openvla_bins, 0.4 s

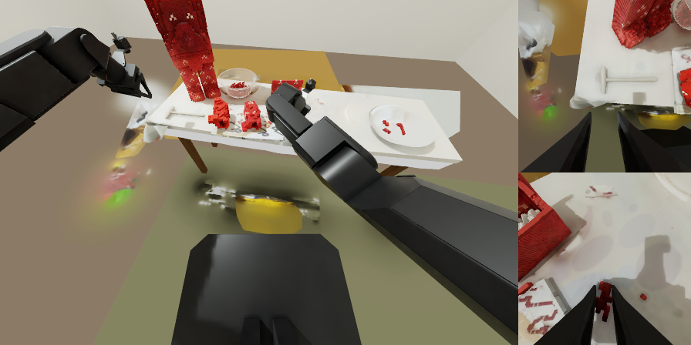R 160 -226 600, 41 4 91, 70 63 -34, 21. L -387 -262 485, 4 8 100, 99 11 -5, 35. Base. Camera 418, 1 -50 -87

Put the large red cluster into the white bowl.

123 128 123 123 123 130 46 128 128 128 128 128 128 91 128 128 128
